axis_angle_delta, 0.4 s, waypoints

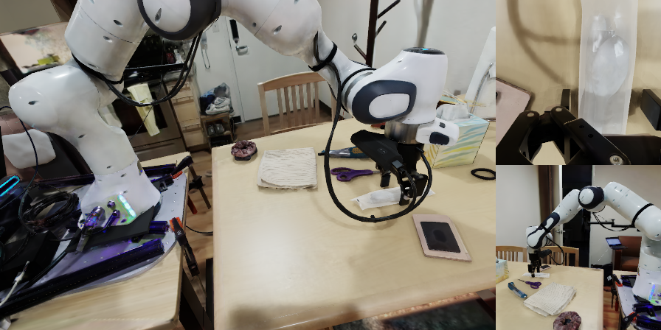R 691 -173 11, 0 0 -100, 2 100 0, 72. Camera 304 -603 471, 6 84 -53, 97 -17 -17

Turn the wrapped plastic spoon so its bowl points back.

position: -0.5 0.2 6.1; rotation: 0.98 -0.04 -0.19 0.4; gripper: 7.2
